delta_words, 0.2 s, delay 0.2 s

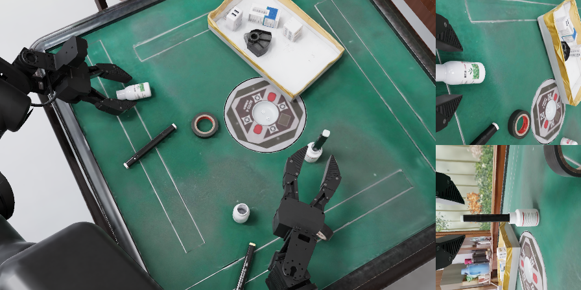R 193 813 248, 36 26 90, -93 0 37, 46. L -211 945 451, 69 71 15, 22 0 -98, 63. Camera 968, 0 95 32, 100 0 0

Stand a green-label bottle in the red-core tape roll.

R right 0 open 1 L down 1 tipaway 0 close 39
